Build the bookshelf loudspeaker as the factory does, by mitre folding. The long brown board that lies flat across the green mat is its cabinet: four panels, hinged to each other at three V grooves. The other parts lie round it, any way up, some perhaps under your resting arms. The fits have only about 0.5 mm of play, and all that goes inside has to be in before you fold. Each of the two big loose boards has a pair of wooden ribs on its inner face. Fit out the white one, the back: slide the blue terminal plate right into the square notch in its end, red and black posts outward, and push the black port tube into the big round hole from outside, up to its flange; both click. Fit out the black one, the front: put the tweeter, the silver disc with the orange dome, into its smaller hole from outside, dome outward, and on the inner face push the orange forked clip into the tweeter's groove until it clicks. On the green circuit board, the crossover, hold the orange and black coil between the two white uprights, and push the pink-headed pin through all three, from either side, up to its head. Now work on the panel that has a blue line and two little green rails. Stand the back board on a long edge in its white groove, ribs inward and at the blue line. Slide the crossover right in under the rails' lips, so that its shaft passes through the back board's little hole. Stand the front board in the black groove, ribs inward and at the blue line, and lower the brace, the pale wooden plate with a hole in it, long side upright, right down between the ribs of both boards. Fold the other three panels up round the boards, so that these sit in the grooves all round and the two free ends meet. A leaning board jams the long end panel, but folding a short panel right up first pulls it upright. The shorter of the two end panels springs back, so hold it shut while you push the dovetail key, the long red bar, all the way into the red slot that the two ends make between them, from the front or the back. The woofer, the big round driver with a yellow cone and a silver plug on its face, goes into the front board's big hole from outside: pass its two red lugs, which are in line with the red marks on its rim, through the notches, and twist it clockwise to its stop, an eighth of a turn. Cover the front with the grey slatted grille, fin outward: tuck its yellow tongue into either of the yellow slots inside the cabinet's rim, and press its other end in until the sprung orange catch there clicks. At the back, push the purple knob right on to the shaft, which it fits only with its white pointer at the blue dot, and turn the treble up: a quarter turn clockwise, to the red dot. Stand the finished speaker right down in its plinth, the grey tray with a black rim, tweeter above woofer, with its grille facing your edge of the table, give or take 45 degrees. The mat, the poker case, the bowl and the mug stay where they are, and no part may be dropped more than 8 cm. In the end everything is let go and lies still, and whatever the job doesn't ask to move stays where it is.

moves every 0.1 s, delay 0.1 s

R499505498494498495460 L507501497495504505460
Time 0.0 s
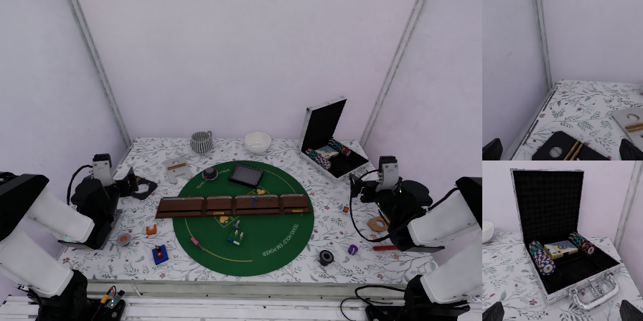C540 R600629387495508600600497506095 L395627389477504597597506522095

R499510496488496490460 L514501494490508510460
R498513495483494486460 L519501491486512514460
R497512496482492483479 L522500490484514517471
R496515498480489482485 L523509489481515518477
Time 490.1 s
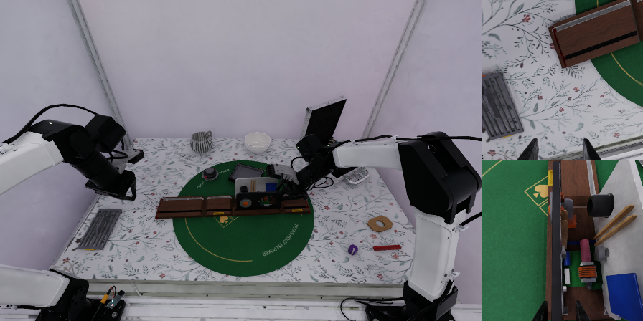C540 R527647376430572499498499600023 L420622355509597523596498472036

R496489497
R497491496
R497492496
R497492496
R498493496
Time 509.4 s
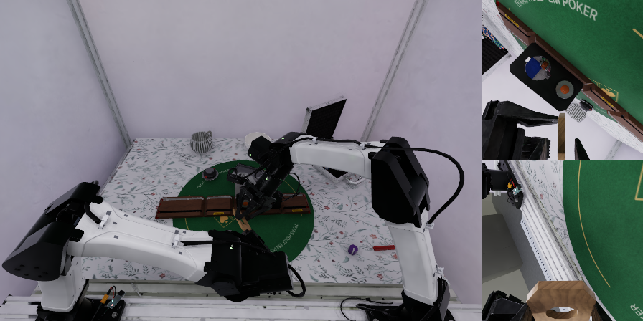C540 R499634344441566454547575546048 L504634333515553583426561474023

L502509509
L502511508
L502513508
L501515509
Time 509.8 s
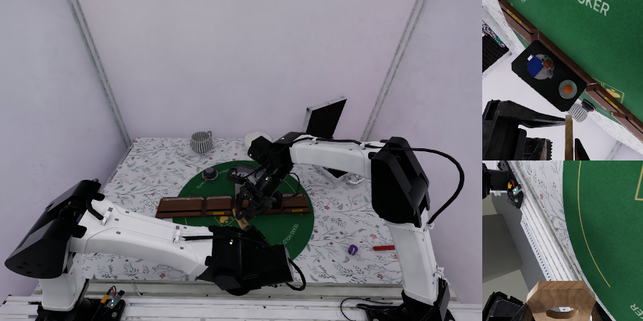C540 R499634344441566454547575546048 L505634336515553584427563474023

L500515506
L499513504
L499511501
L499511501497501501500
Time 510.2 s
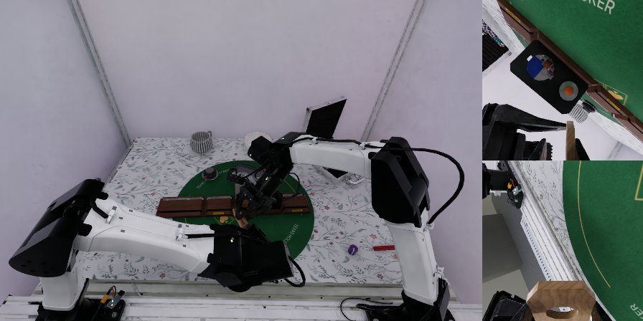C540 R499634344441566454547575546048 L505635337515552584427563474023

L499511500497501501500
L499511500497501501500
L498510501
L499507501
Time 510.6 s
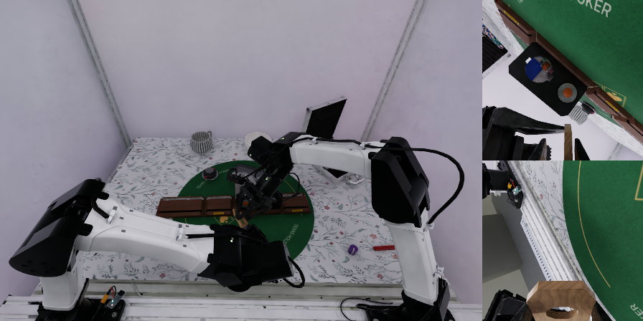C540 R499634344441566454547575546048 L505636337515553583426562473023

L500504500
hold
hold
hold
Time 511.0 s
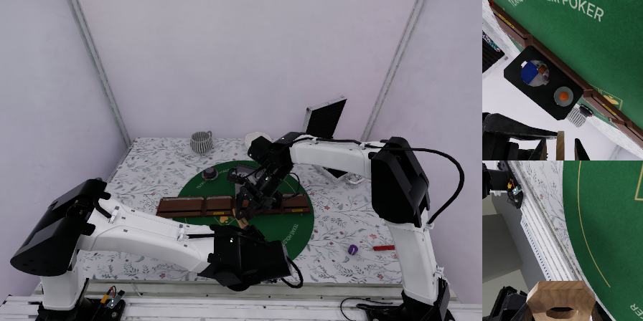C540 R499634344441566454547575546049 L505638337515555582426561473023

L500499500500500500478
L500499500500500500478
L500499500500500500489
hold
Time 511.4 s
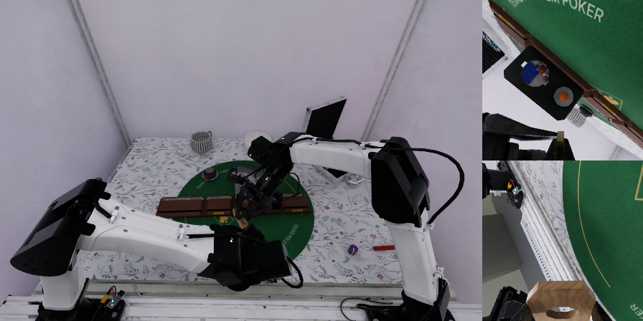C540 R499634344441566454547575546049 L505638337515555582426561473005

hold
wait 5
R500500500500500500518
R501500500500500500518
R501500500500500500515
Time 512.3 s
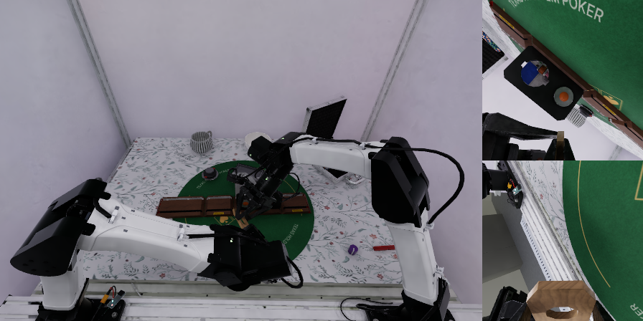C540 R499634344441566454547575546058 L505638337515555582426561473006

R501501500
hold
hold
hold
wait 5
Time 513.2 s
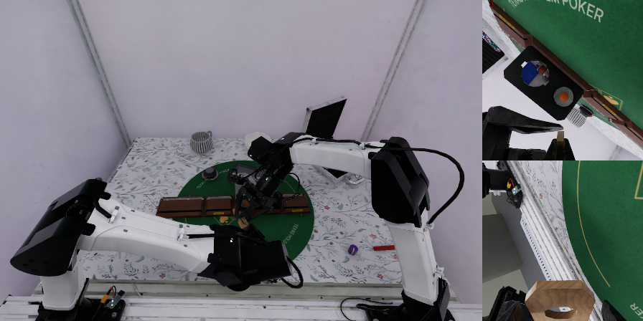C540 R499634344441566453547575546065 L505638337515555582426561473006

hold
hold
R506493507501500501530 L500500500
R512486513501500501530
R518479517501500501519
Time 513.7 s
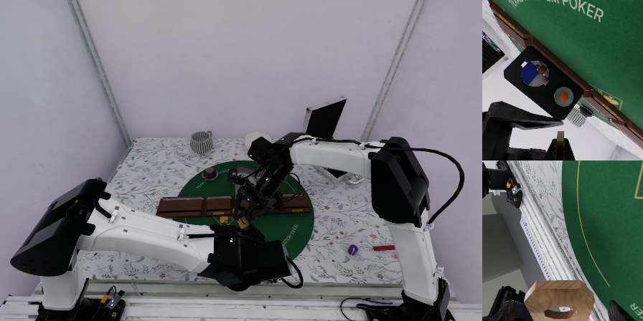C540 R499634343441566453547575547094 L505638337515555582426561473006

R522472521
R528468521504500505500 L500495505499496494495
R533468516505498507500 L501491509498491489495
R528473510505498507500 L501490510498490487495
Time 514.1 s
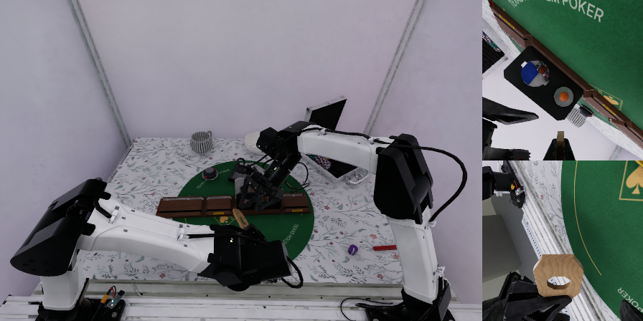C540 R505628349440566455546575548095 L505638338515555582426562472006

R530472508508496512500 L502486513498487483495
R532474507511495515500 L502487513497486481495
R526482504508496513500 L501490510498488484495
R527483507510496515500 L501489512498486482495
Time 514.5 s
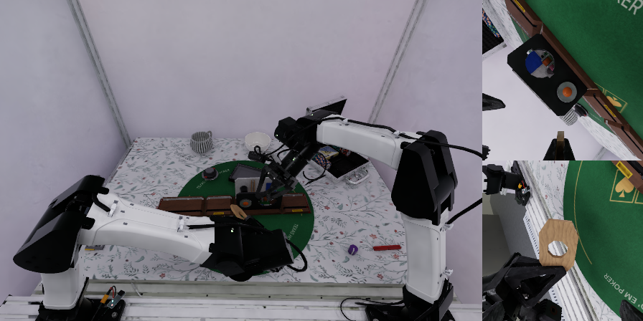C540 R515620352435565461539573556095 L505634341513554583439570464006

R525484509512495517500 L501490513497485481495
R527488512515494519500 L501488515497483478495
R528488516517495521500 L501487518497482476495
R524492519520495522500 L501489517498481476495
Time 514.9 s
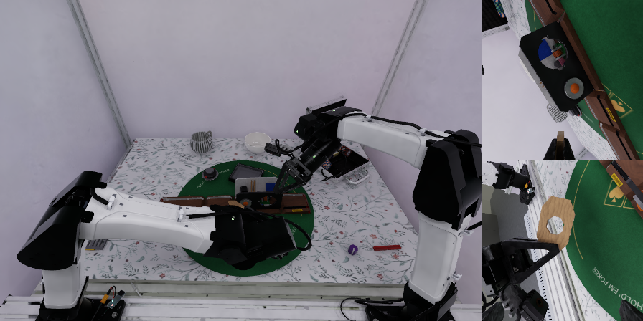C540 R526616355428561467528569567095 L506629346511554584460579454006

R520495520521494522500 L501490517498481476495
R516499523523494521500 L502491517498481475495
R513502525524494521500 L501491517498481475495
R511508527525494520500 L500490518498481475495
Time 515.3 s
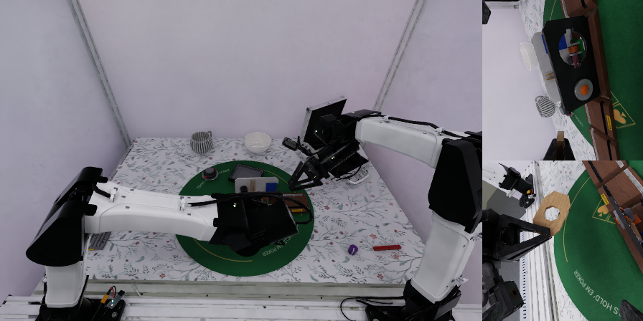C540 R533617360420555475515558580095 L506626351509553584485584448006

R509510528526495520500 L501490518499481475495
R506514531527495519500 L501491517499481475495
R504518533527496519500 L501492517499481475495
R501522536528496518500 L501492517499480475495
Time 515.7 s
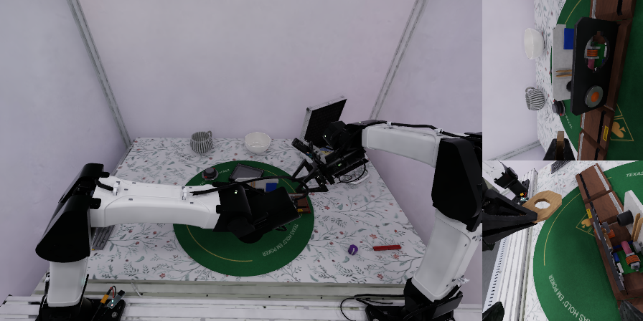C540 R537622366415550483507543590095 L507623356507553585510584447006

R499528538528496517500 L501491518500480475495
R497535539527496516500 L501491518500480474495
R496540539526497515500 L500492518500481475495
R494537534522497513500 L499493518501481475495
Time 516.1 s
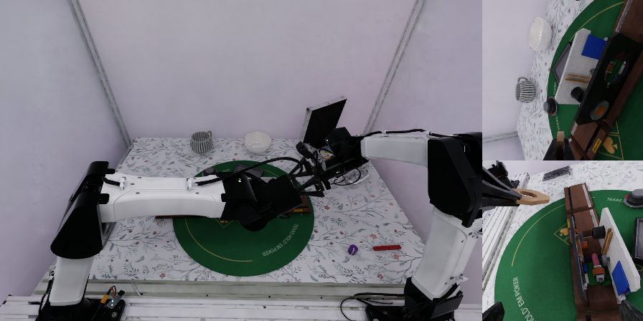C540 R537630374410543492500520598095 L508620361504553585537578450006

R491532530519497512500 L500493518501481475495
R493518523514497510500 L500494518501481475495
R495510515509498508500 L501493518502480475495
R498505508504498506500 L500493518502480474495
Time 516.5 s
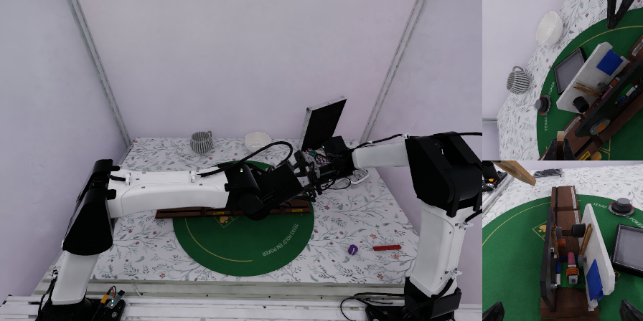C540 R535639381407538497498501600095 L508618367501553585563566459006

R498505504501498505500 L499494518502480474495
R499506502499498504500 L498494518503480475495
R499506502498499504500 L498494519503480475495
R500506501498499503500 L499494519503480475495
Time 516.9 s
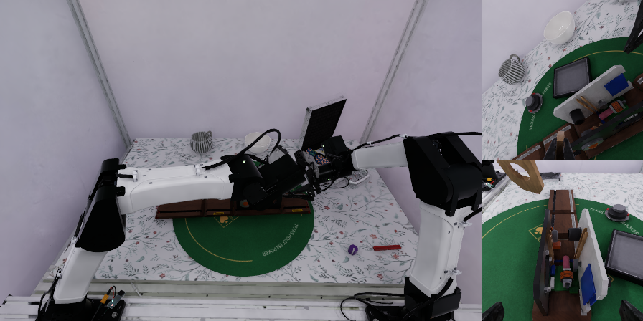C540 R535639382406535497497499600095 L509616372499552585582549471006

R500504502 L498495519504480476495
R501502501 L498495519504480476495
L497495518504481476495
R501499501 L497496519505480476495
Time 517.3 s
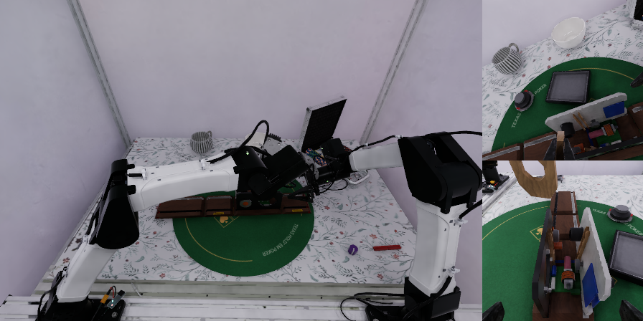C540 R534640382406533496496500600095 L510615377496552585595529487006

R501499501 L496496519505480476495
L497501518505481477495
L496506516505483481495
L495507512504486485495
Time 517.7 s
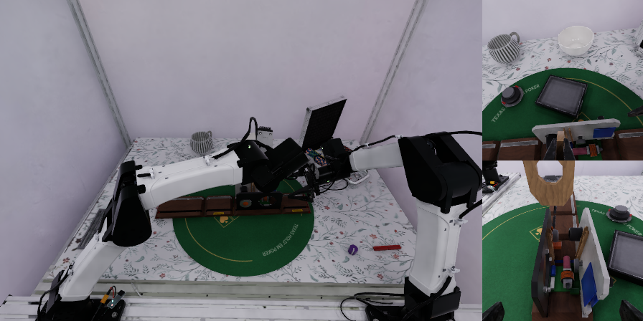C540 R535640382406533496496500600095 L510615382494552585600508502006

L497506508504490490495
L497505505504493494495
L497505504504495496495
L498507504504496498495
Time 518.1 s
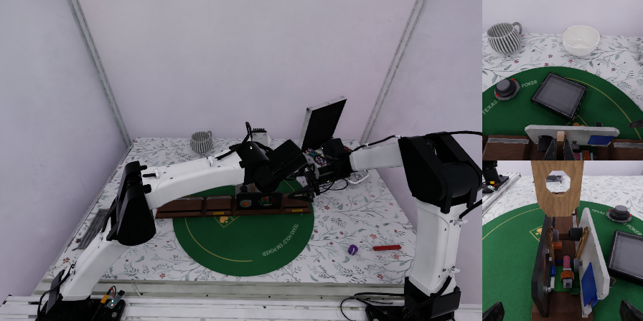C540 R535640382406533496496500600095 L510617383493552585600501508006

L497509504504496498495
L498504504504496498495
L498502504504497498495
L498498504505497497495
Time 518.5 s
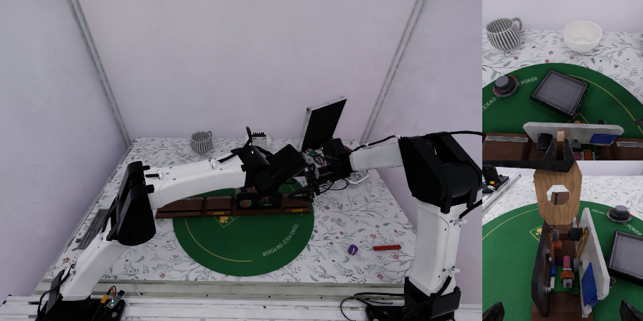C540 R535640382406533496496500600095 L509621383492553585600502508006

L498498504505497498495
L497496503504497498495
L498492503505497497495
L498492503504497498495
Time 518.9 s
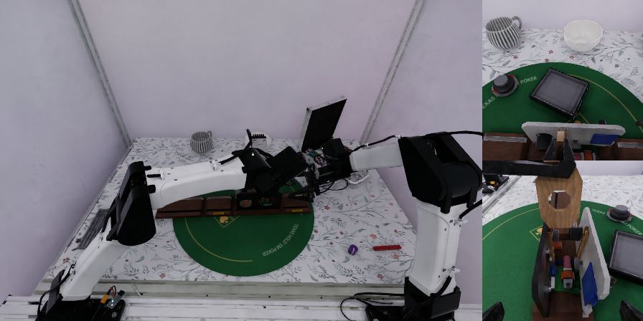C540 R535640382406533496496500600095 L509622384491552585600501509006

L498494502503498498495
L498495501
L499497500
L499497500
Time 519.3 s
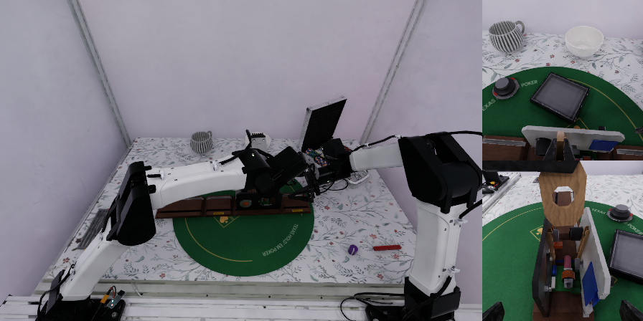C540 R535640382406533496496501600095 L509621384490549586599500511006

L499497500
L499496500
L499497499
L499497500
L499497499
L500496499
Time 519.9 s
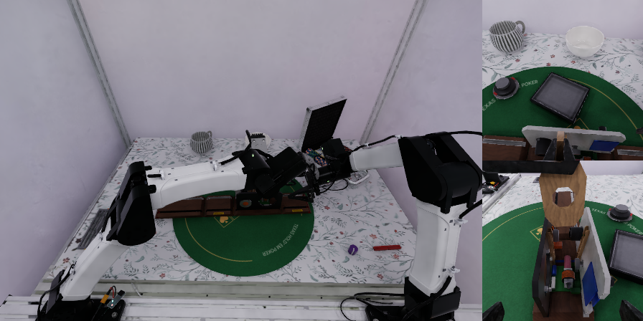C540 R535640382406533496496501600095 L509621384490549586599500511006

L500497499
hold
hold
hold
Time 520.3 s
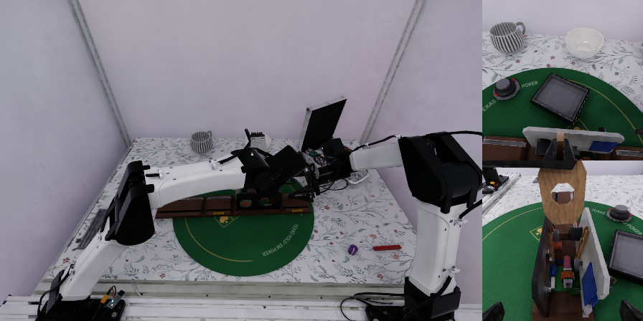C540 R535640382406533496496501600095 L509620384491549587599499511006

hold
R494502500
R487504500
R487504500
R485506499
R483508496
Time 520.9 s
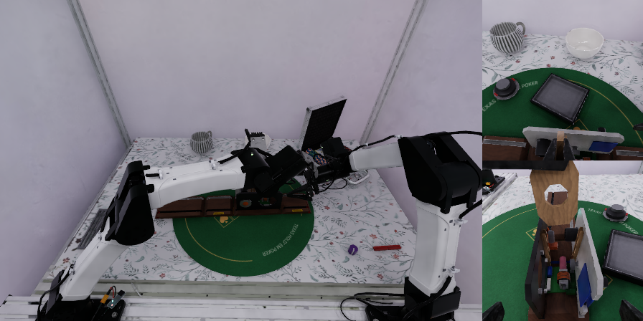C540 R534639384406534498498501600095 L509620384491549587599499511006

R482510495
R485511494
R487514494
R488515494
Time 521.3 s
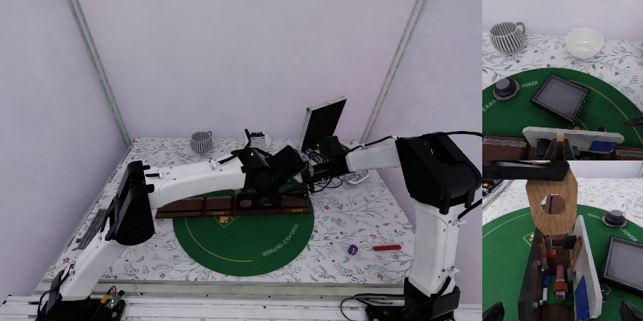C540 R530638384406533498498499600095 L509620384491549587599499511006

R487517493
R486519492
R487519491
R490519491
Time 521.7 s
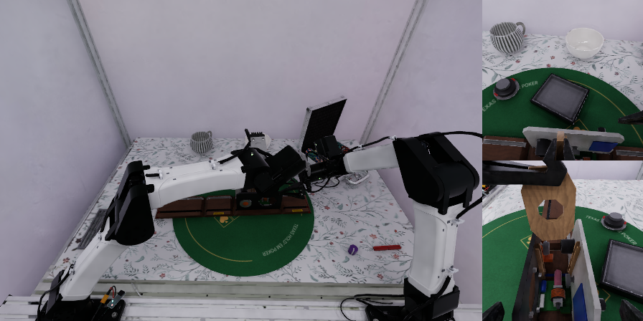C540 R528638385406533499498498600095 L509620384491549587599499511006

R493518491
R495518491
R495518491
R495518490
